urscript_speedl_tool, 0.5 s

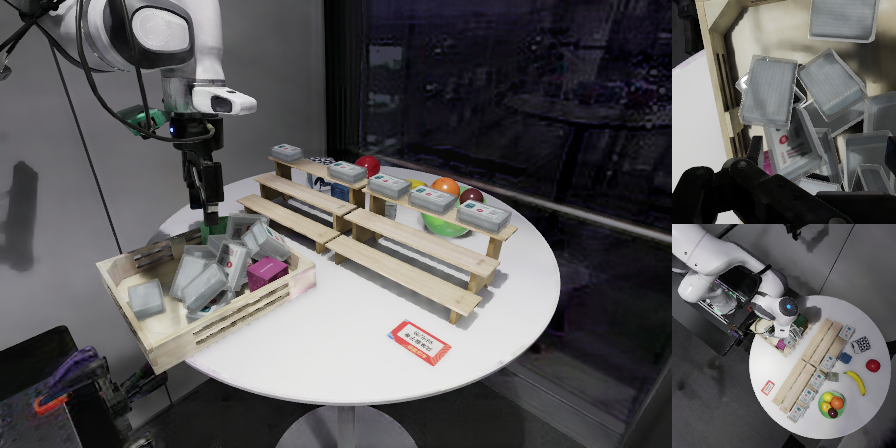R -225 294 556, -7 99 -16, -54 9 84, 83. Camera 453, -1 49 87, 100 1 0

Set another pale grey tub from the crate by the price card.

speedl(in_tool([-0.022, -0.086, 0.006, -0.03, 0.38, 0.20]), a=5)
rq_move(0)
